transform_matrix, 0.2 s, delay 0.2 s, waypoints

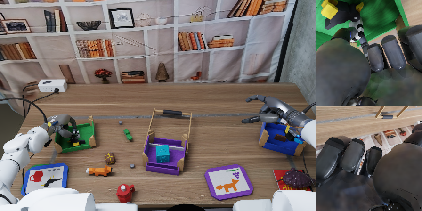R 494 -298 272, 26 64 -72, -92 38 1, 95, tips -75 -110 230, -76 -227 227, -28 -136 138, -7 -141 132, 7 -152 120. L 634 407 42, 12 -23 -97, 95 30 5, 6, tips -57 159 216, -59 175 217, -32 148 126, -15 158 120, 5 162 111. Camera -182 47 963, 73 -2 -68, -4 -100 -1
right matrix: -0.286 -0.923 0.258 0.494 -0.664 0.385 0.641 -0.298 -0.691 0.012 -0.723 0.272; gripper: 0.095; thumb: -0.075 -0.110 0.230; index: -0.076 -0.227 0.227; middle: -0.028 -0.136 0.138; ring: -0.007 -0.141 0.132; little: 0.007 -0.152 0.120
left matrix: -0.274 0.954 0.121 0.634 0.927 0.295 -0.232 0.407 -0.257 0.049 -0.965 0.042; gripper: 0.006; thumb: -0.057 0.159 0.216; index: -0.059 0.175 0.217; middle: -0.032 0.148 0.126; ring: -0.015 0.158 0.120; little: 0.005 0.162 0.111

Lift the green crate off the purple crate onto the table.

right matrix: -0.286 -0.923 0.257 0.494 -0.664 0.385 0.641 -0.298 -0.690 0.012 -0.723 0.273
left matrix: -0.266 0.957 0.116 0.633 0.931 0.286 -0.227 0.405 -0.251 0.047 -0.967 0.037; gripper: 0.000; index: -0.059 0.174 0.216
